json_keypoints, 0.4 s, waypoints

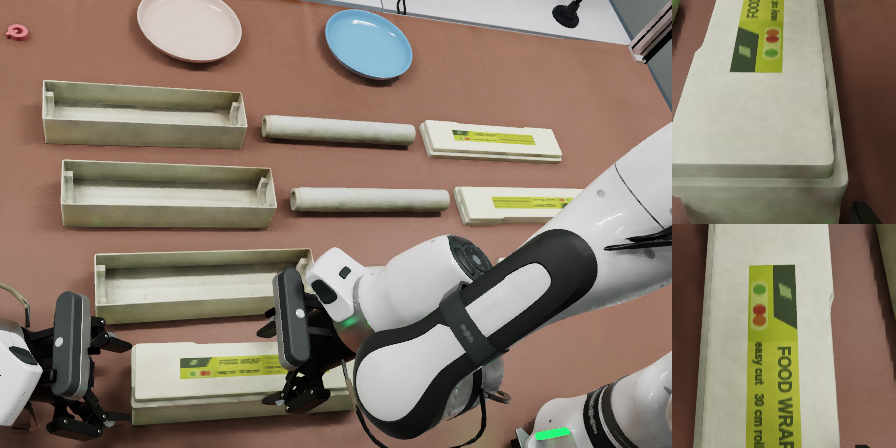R 139 -33 83, 1 43 -90, 100 -4 0, 88. L 144 142 43, -1 -77 -64, -100 2 0, 89. Camera -113 183 892, 48 -36 -80, -17 -93 32
{"right": {"points": [137.4, -84.5, 191.3, 84.9, -31.1, 83.0, 193.1, -35.0, 82.7]}, "left": {"points": [145.5, 234.9, 119.2, 89.6, 143.4, 42.7, 198.5, 141.2, 43.1]}}

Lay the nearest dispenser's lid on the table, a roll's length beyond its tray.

{"right": {"points": [137.3, -80.6, 184.6, 84.9, -27.0, 76.3, 193.5, -31.0, 76.3]}, "left": {"points": [145.6, 223.9, 110.2, 89.1, 133.1, 33.2, 198.0, 130.8, 33.0]}}
